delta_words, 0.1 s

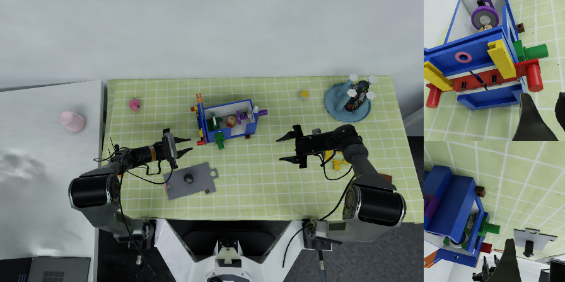R 194 883 273, -70 71 8, 12 23 -97, 55. L -139 902 303, 81 47 35, 18 36 -91, 26. Camera 999, -5 94 33, 100 6 0

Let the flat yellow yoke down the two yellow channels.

R right 39 down 16 away 2 tipaway 3 ccw 10 tipright 8 open 13 L right 0 close 1
